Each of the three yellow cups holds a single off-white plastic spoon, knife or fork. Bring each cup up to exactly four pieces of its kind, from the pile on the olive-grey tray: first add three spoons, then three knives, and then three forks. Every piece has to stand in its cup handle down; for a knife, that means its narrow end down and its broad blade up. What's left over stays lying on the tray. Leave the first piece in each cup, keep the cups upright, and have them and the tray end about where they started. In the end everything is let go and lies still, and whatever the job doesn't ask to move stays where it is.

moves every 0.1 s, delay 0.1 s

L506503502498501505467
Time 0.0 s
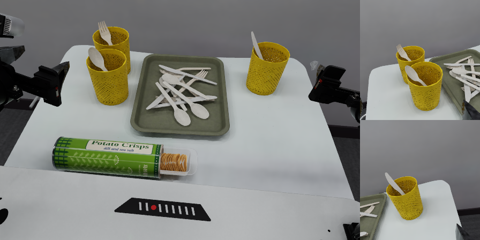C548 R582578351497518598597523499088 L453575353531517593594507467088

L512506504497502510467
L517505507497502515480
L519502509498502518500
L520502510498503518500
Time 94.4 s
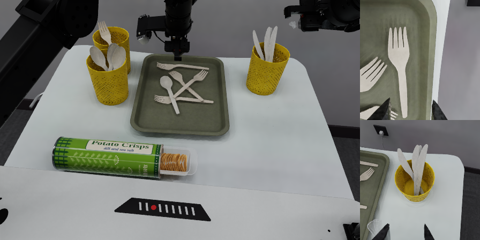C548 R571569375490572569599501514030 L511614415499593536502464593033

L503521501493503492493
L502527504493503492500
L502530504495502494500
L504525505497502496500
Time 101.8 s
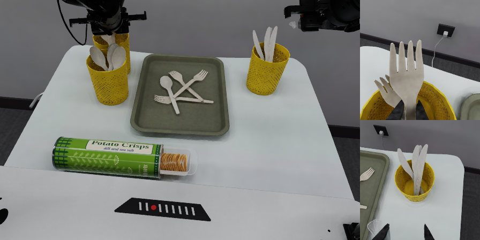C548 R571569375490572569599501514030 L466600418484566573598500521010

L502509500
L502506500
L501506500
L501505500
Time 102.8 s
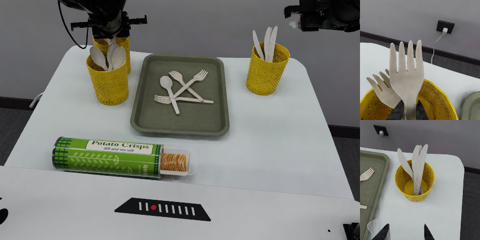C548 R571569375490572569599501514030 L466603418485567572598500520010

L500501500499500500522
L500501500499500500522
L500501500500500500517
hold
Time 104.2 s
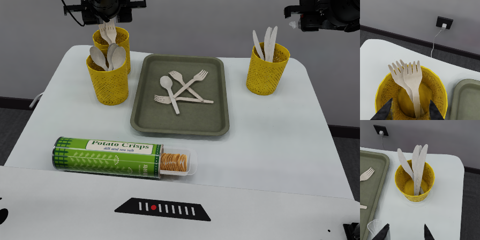C548 R571569375490572569599501514030 L467591411486572568598500520031

L517493489493506501500
L525503492492509502500
L531511495491512503500
L535518495490514503500
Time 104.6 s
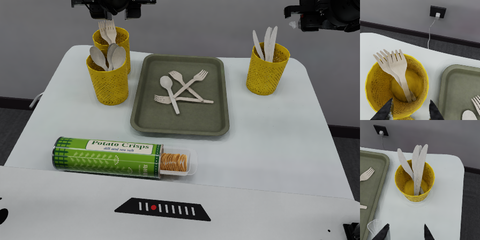C548 R571569375490572569599501514030 L475589408490577563599503513031

L536518496490515503500
L528512497492512502500
L528513496493513502500
L531514496493515503500
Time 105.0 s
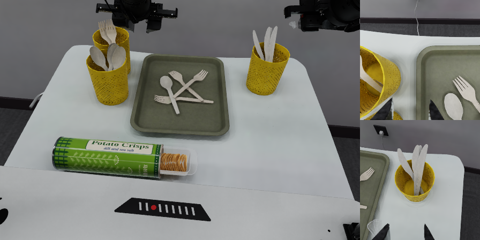C548 R571569375490572569599501514030 L487595407497584555600506496031

L527513497493513502500
L529513496493513502500
L532514497493515501500
L526513496494513501500
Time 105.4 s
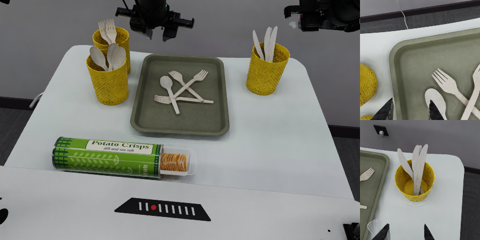C548 R571569375490572569599501514030 L498601407504588548598507480031

L528513494494514501500
L531513496494515501500
L528512496495513501500
L524512494495512501500
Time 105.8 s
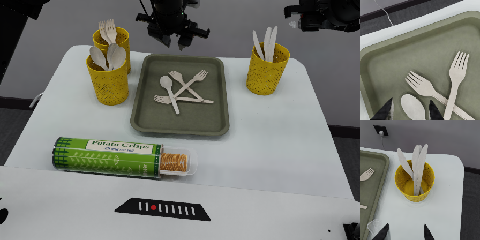C548 R571569375490572569599501514030 L509606407511591541593505464031

L521509496496511500500
L519508497496510500500
L516506496496509500500
L510503495498506500500
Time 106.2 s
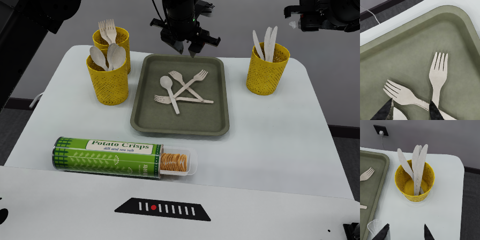C548 R571569375490572569599501514030 L516611406515592535588504453031

L509502496498505500500
L509502497498505500500
L510503497498505500500
L509503496498505500500
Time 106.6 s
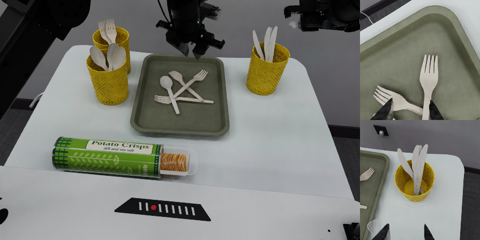C548 R571569375490572569599501514030 L519612406517593533586503449031

L509503496498505500500
L509502496498505500500
L507501496499504500500
L504500496499503500500
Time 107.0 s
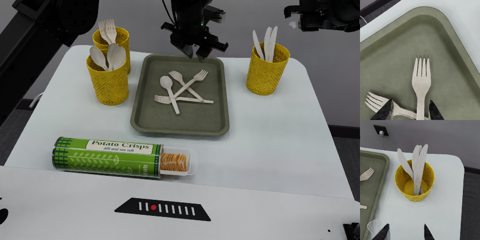C548 R571569375490572569599501514030 L522614406518593531584502445031

L503499497
L502499498
L501499498
L501499498
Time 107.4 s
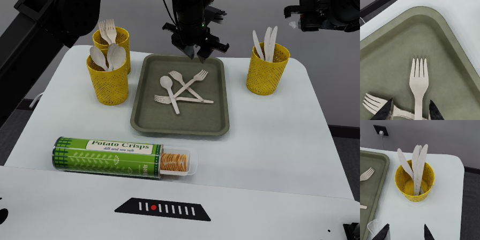C548 R571569375490572569599501514030 L523614405519593530583502444031

L501499498
hold
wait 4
L501509500499500501509
L502518500497500502509
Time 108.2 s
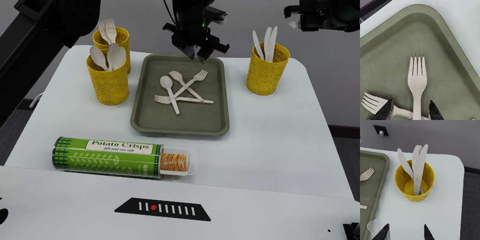C548 R571569375490572569599501514030 L523614405519594529582501443031

L502529500496500503505
L501533500495500503500
L501528502497500502500
L501523503
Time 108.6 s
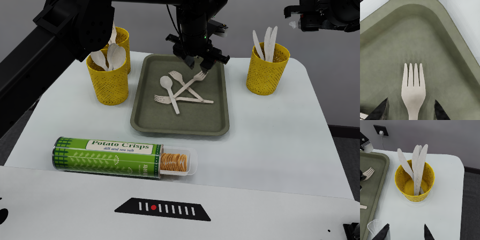C548 R571569375490572569599501514030 L524624405516595525582501443039

L501515504
L501511504
L500506504
L499505502
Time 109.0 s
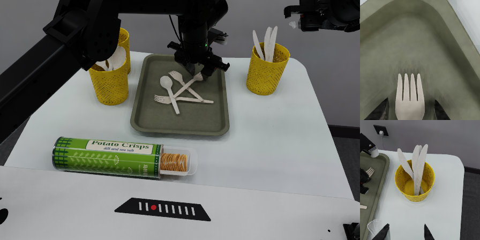C548 R571569375490572569599501514030 L525628406516596525582501443039

L498505501
L498505501
L498505501499500500461
L498505500499500500461
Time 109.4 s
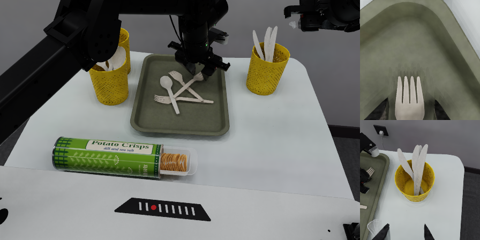C548 R571569375490572569599501514030 L525628406516595525582501443032

L498504499499500501476
L498504498499500501476
L498504498499500501476
L498495499
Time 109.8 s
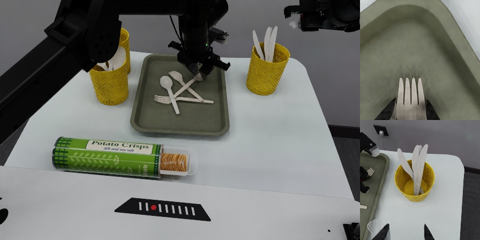C548 R571569375490572569599501514030 L525628407517595525582501442025

L498487498
L496474498503498499490
L496461502508496497490
L497455509515493494490
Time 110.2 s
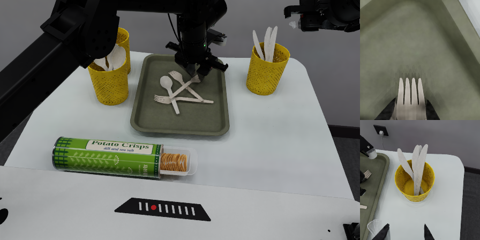C548 R571569375490572569599501514030 L523626404515596523582501443025

L497457512519491493490
L497465510519491493490
L499468509518492492490
L500470510516493492490
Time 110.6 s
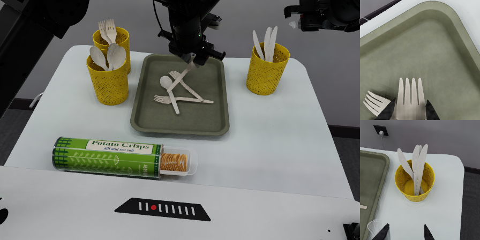C548 R571569375490572569599501514030 L520616405517590541587506450025

L500471510514494493490
L501477508510496495490
L503483507506497497490
L503487505504498498490
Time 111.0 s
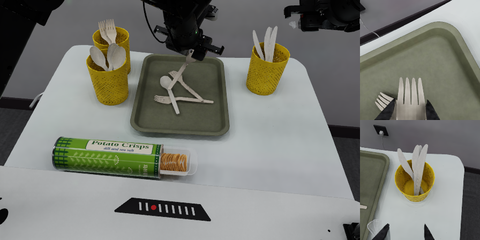C548 R571569375490572569599501514030 L519611407520583552589506455025

L502488504503498498490
L502488504503499498490
L503488504503499498490
L502490503503499499490
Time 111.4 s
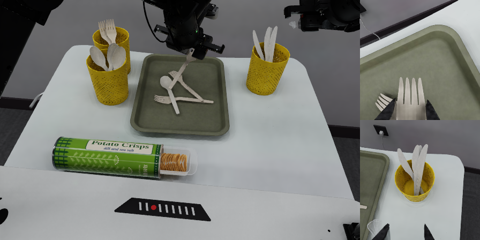C548 R571569375490572569599501514030 L519610407520582553590506456025

L501494502
L501496502
L500498501
hold
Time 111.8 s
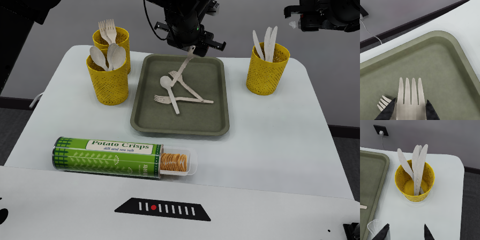C548 R571569375490572569599501514030 L520608408520581555590506457025

hold
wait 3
L494488502505499498490
L488476504509498496490
L482462507515497494490
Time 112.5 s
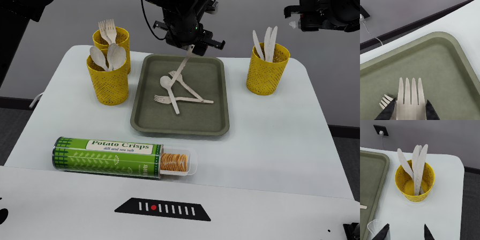C548 R571569375490572569599501514030 L519606407521579557590506458025

L477457508518496494490
L472456509520496493490
L471456510521497493490
L468459510521497493490
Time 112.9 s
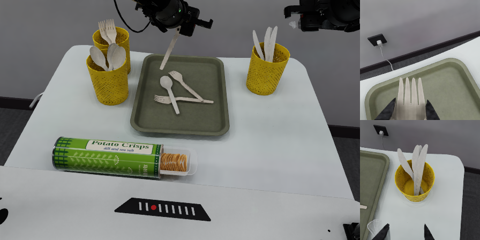C548 R571569375490572569599501514030 L510589410525562574593506464025

L466461510521497493490
L463465511520498492490
L461467511520499492490
L463475510518500493490
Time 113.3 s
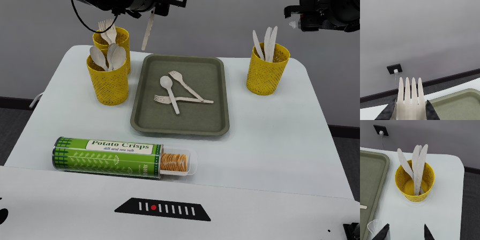C548 R571569375490572569599501514030 L495575414525539589595505471025

L467481509516500494490
L471486507514501495490
L470487507514501495490
L469487507514502495490
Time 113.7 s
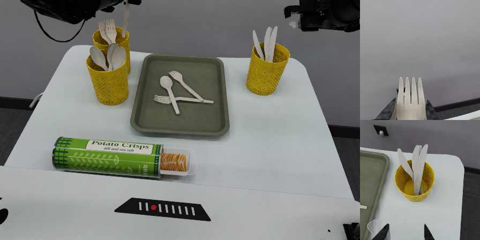C548 R571569375490572569599501514030 L481568418525519595596501474025

L474495506511502496490
L480505504508502498490
L489519503503502499490
L494527502
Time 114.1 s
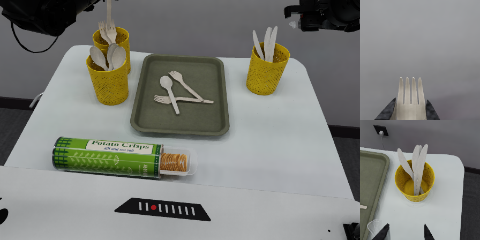C548 R571569375490572569599501514030 L471566421525506597597499475025

L498535502498502501490
L501540501496502501490
L502537500496502501490
L502533500496501501490
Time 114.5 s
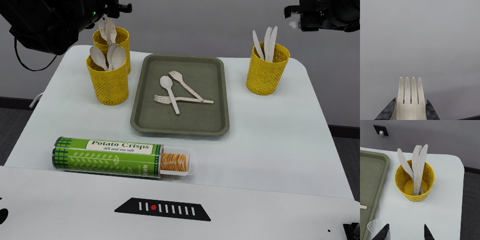C548 R571569375490572569599501514030 L469578422526508596597499474025

L502527500497501501490
L501524499497501501490
L501520500
L501516500
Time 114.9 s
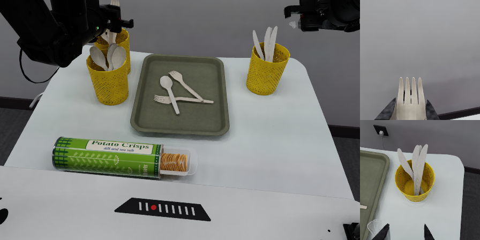C548 R571569375490572569599501514030 L470587422526512596596499474025

L501513499499501501490
L501511499
L501512500498501500490
L501513500
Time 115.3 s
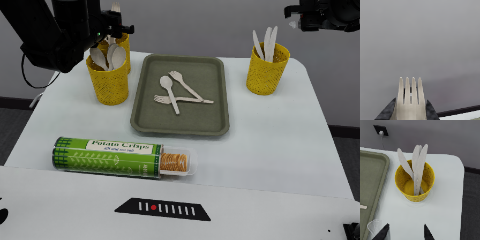C548 R571569375490572569599501514030 L470590422526513596596499474025

L501513499
L501513499
L501509499
L501506499
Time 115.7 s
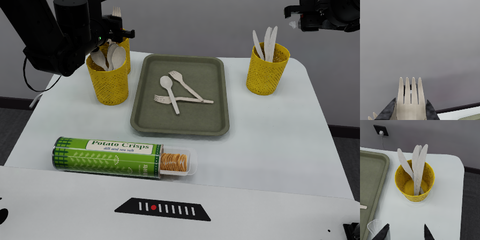C548 R571569375490572569599501514030 L470593422526514595596499474025

L501504499
L501505499
L501505499
L501504499
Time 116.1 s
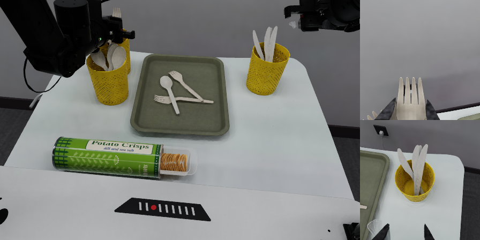C548 R571569375490572569599501514030 L470594422526514595596499474025

L501502499
hold
hold
L500501500499500501514
L500501500499500501509
